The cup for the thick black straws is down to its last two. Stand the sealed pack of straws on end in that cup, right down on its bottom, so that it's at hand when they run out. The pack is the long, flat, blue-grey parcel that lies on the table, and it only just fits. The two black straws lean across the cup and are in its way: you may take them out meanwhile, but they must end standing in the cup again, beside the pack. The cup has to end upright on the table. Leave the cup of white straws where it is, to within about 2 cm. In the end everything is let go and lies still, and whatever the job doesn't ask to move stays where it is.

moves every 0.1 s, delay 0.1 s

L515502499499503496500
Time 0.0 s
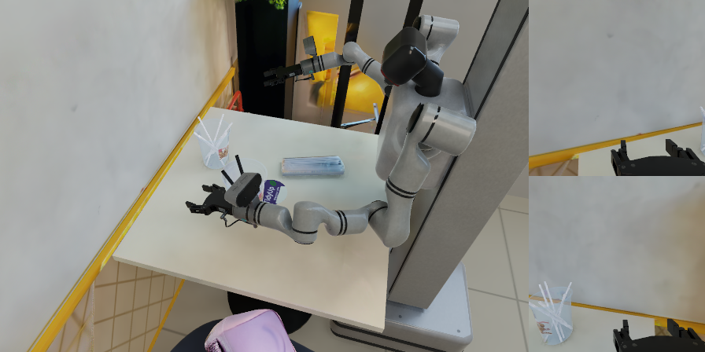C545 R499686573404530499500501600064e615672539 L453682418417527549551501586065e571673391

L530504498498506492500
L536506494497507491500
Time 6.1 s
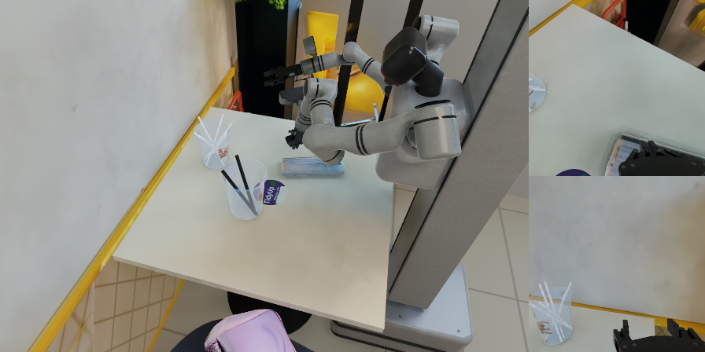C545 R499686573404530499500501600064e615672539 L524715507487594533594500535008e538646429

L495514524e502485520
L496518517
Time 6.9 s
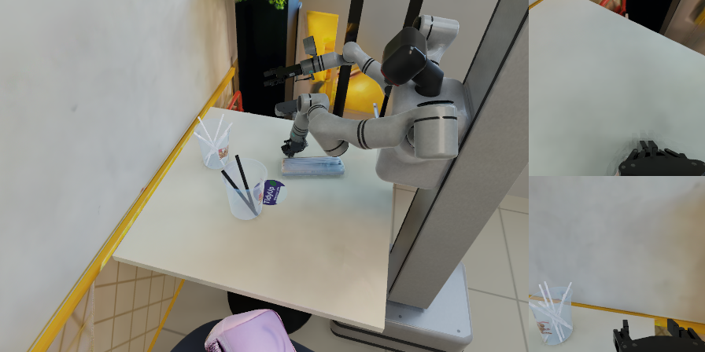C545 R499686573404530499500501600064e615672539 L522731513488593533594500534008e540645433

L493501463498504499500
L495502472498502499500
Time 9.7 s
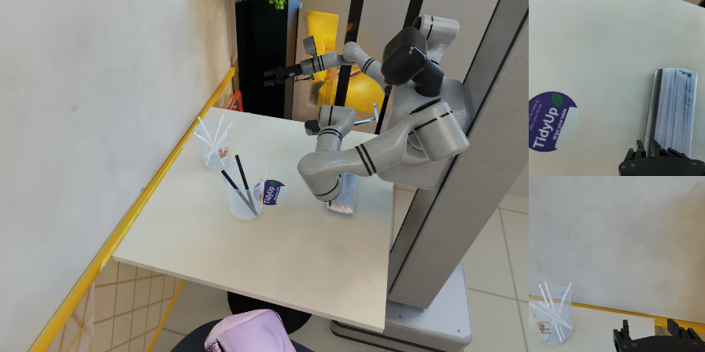C545 R499686573404530499500501600064e615672539 L549717464507598520600492504020e531642396

L519494532499503499506
L512495521
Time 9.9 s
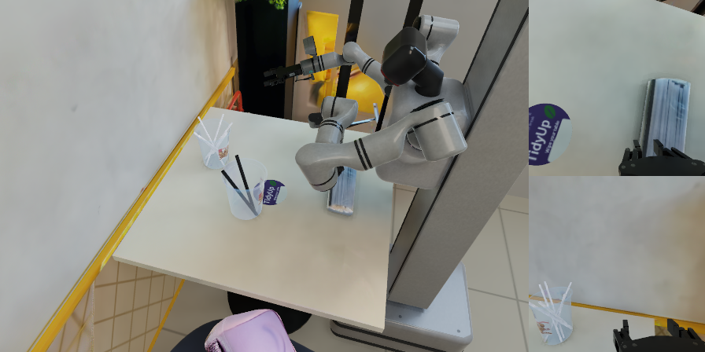C545 R499686573404530499500501600064e615672539 L552715470508598519600492502027e530642404

L512496520500503500511
L514496526499502499511
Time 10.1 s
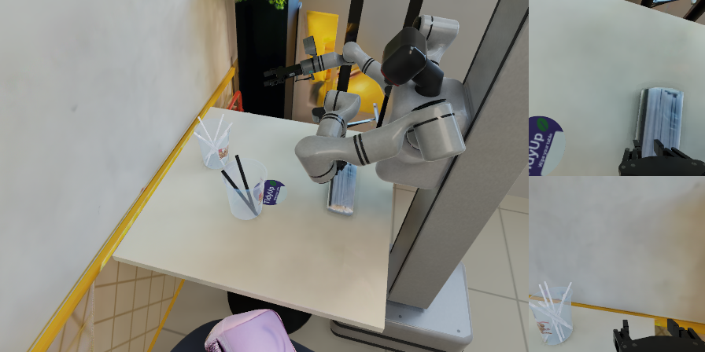C545 R499686573404530499500501600064e615672539 L554714474508598519600492501030e530642410

L519494532500503499507
L514496521
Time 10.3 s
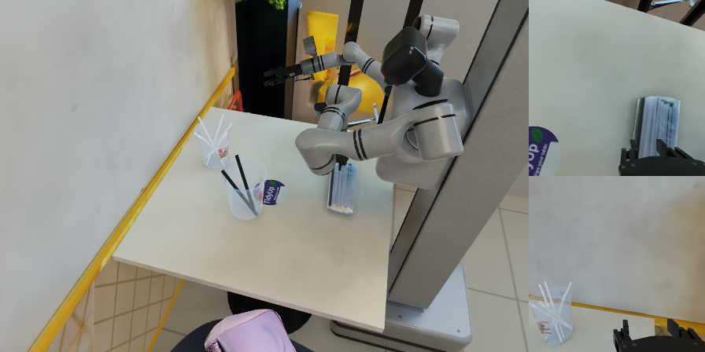C545 R499686573404530499500501600064e615672539 L557713480509598519600491500037e531641416

L511497517499502500510
L509498516499501499510
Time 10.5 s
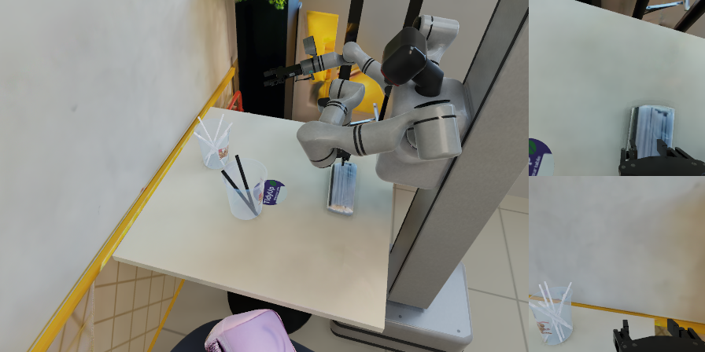C545 R499686573404530499500501600064e615672539 L560713484509598518600491499040e532641421

L511497516500502499506
L509498512
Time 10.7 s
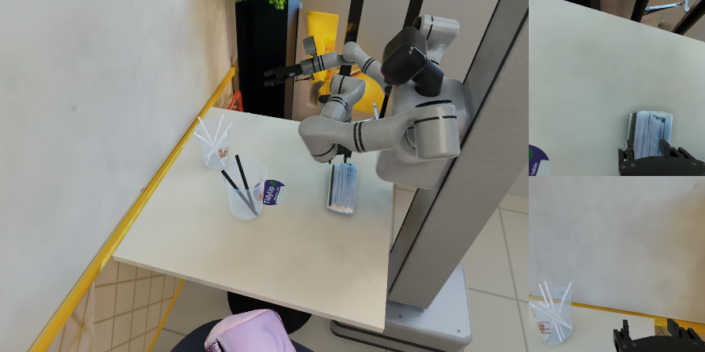C545 R499686573404530499500501600064e615672539 L561712487510598517600490498047e533640425

L507498511
L506498509e500491511
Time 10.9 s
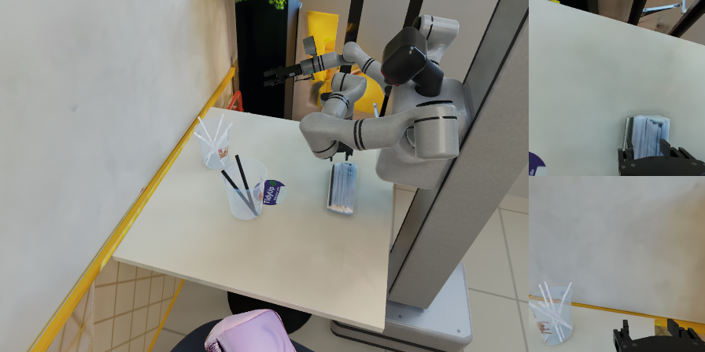C545 R499686573404530499500501600064e615672539 L562712489510598517599490497047e534639428

L506498508e499489509
L503499506499501500500
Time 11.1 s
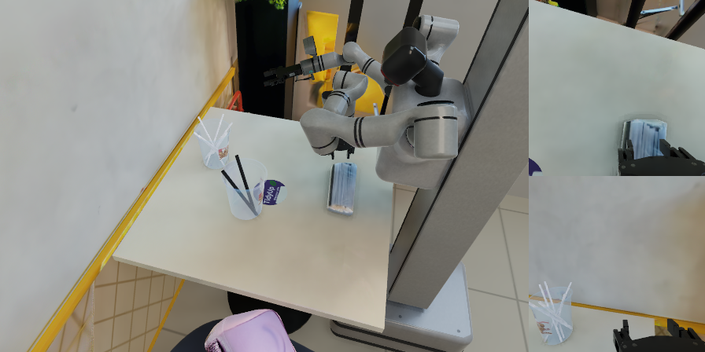C545 R499686573404530499500501600064e615672539 L564711491511598517599490497047e534638429

L502499506
L505499507
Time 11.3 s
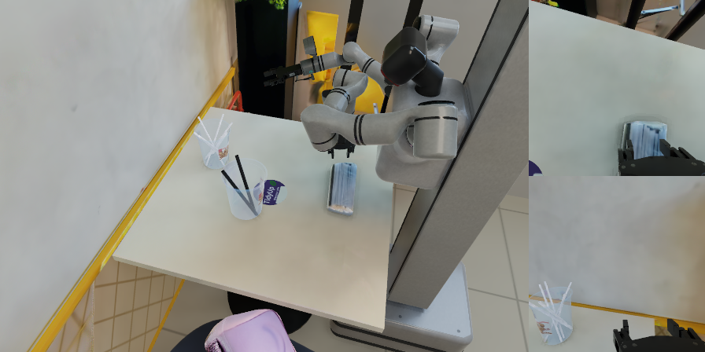C545 R499686573404530499500501600064e615672539 L564711492510598517599490497047e534637431

L504499505
L502499502e498493502
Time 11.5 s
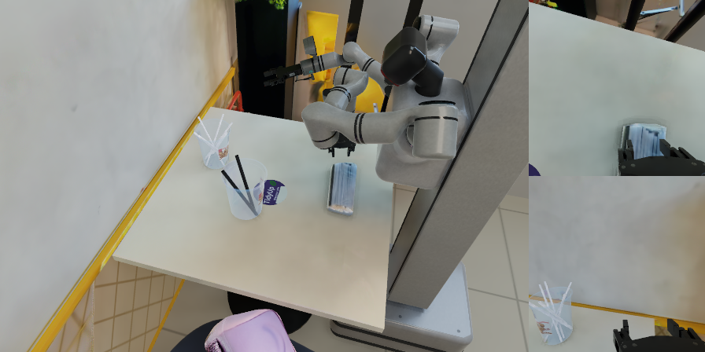C545 R499686573404530499500501600064e615672539 L565711494510598516599490497047e534636432

Le497494500
hold
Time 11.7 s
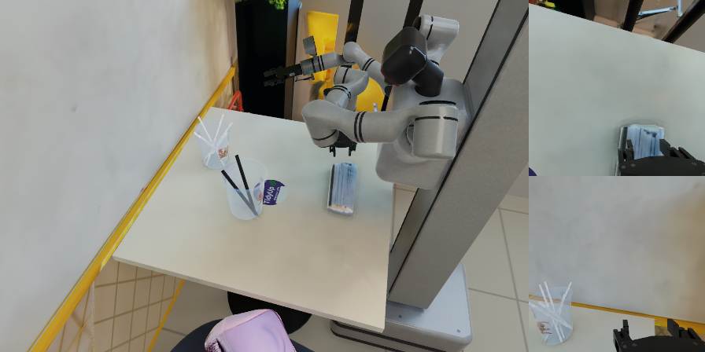C545 R499686573404530499500501600064e615672539 L565711494511598516599489496047e534635433

hold
hold
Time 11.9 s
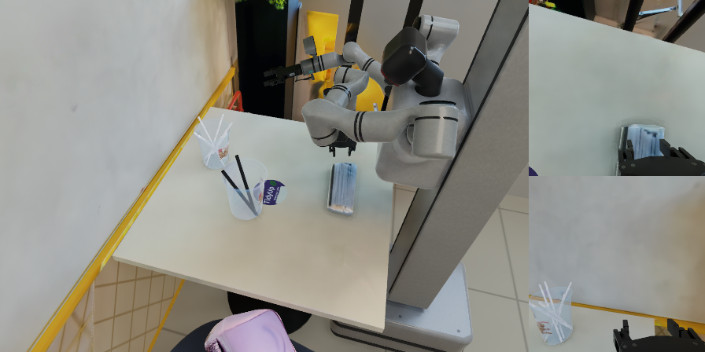C545 R499686573404530499500501600064e615672539 L565711494511598516599490496047e534635433

L508508509500501499500
L516517519
L520517519500502498500
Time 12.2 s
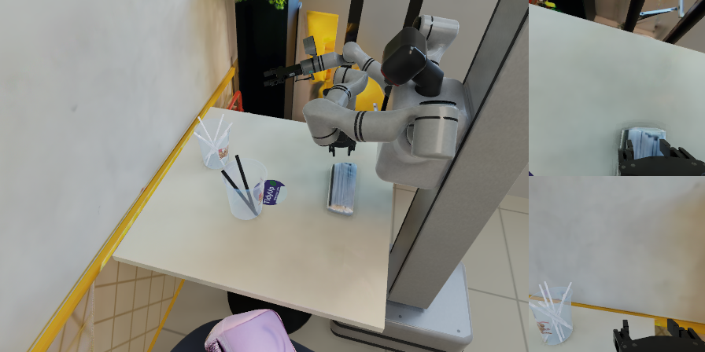C545 R499686573404530499500501600064e615672539 L566713496511598516599489497047e536636435

L520518518500503498500
L519522519e513499519
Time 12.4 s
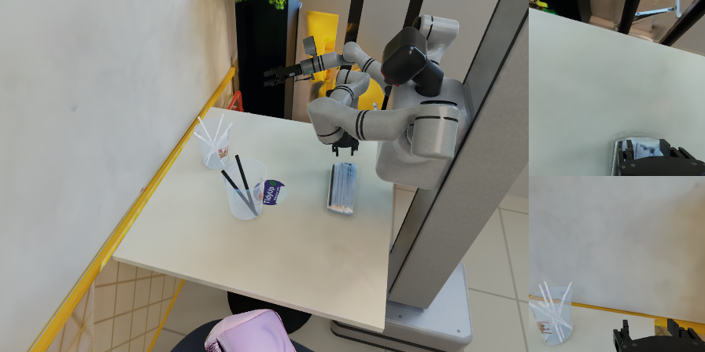C545 R499686573404530499500501600064e615672539 L570717500513598516599488495047e539637439

L516517513500501498500e508494515
L509519506
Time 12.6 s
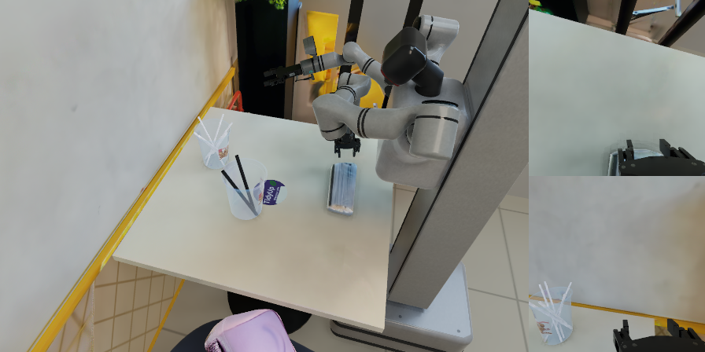C545 R499686573404530499500501600064e615672539 L573721504514598516599487495047e541637442

L504527503
L504523494
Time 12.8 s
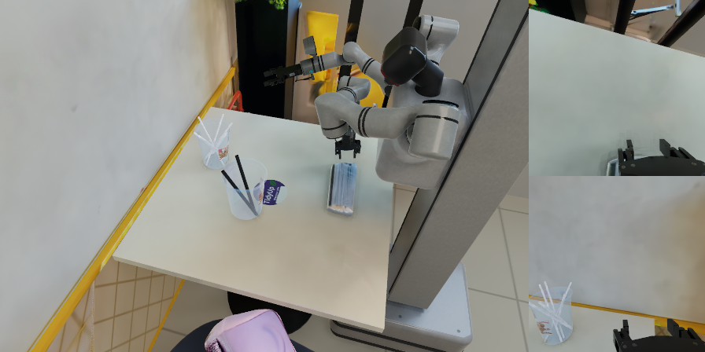C545 R499686573404530499500501600064e615672539 L574726505514598516599487495047e542638443

L502515487500501499500e493499493
L497507477500502500500e484493485
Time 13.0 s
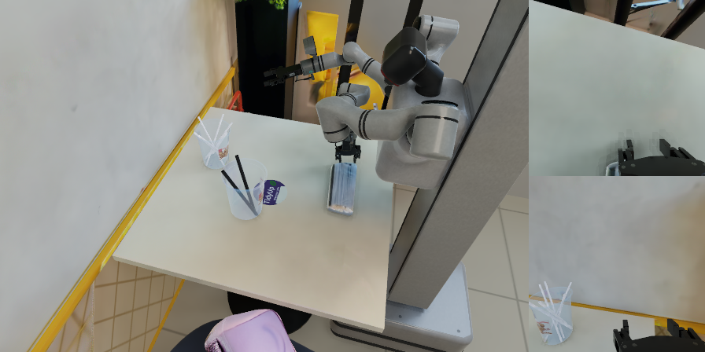C545 R499686573404530499500501600064e615672539 L575730503515598516599486494047e543639442

L492501471
L491500467500501500500
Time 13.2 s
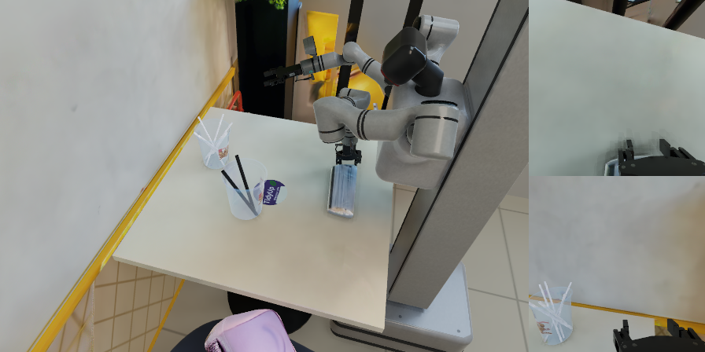C545 R499686573404530499500501600064e615672539 L575731498515598516599486492047e540638439

L490500465500502500500
L491500469
